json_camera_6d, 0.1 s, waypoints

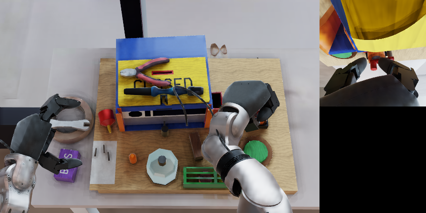R 208 15 903, 52 39 76, 9 -91 41, 22, tips -11 62 126, -12 93 124, -47 34 57. L -156 49 809, 90 0 44, -4 -100 7, 95, tips 36 23 118, 36 134 125, 51 33 44. Camera 892, -1 -45 -89
{"right": {"position": [0.208, 0.015, 0.903], "rotation": [-0.851, 0.143, 0.505, 0.088, -0.910, 0.406], "gripper": 0.022, "thumb": [-0.011, 0.062, 0.126], "index": [-0.012, 0.093, 0.124], "middle": [-0.047, 0.034, 0.057]}, "left": {"position": [-0.156, 0.049, 0.809], "rotation": [-0.440, 0.081, 0.894, -0.037, -0.997, 0.072], "gripper": 0.095, "thumb": [0.036, 0.023, 0.118], "index": [0.036, 0.134, 0.125], "middle": [0.051, 0.033, 0.044]}}

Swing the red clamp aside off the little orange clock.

{"right": {"position": [0.209, 0.013, 0.901], "rotation": [-0.840, 0.149, 0.522, 0.089, -0.911, 0.402], "gripper": 0.000, "thumb": [-0.009, 0.075, 0.121], "index": [-0.009, 0.083, 0.120], "middle": [-0.047, 0.034, 0.057]}, "left": {"position": [-0.156, 0.049, 0.809], "rotation": [-0.440, 0.081, 0.894, -0.037, -0.997, 0.072], "gripper": 0.095, "thumb": [0.036, 0.023, 0.118], "index": [0.036, 0.134, 0.125], "middle": [0.051, 0.033, 0.044]}}
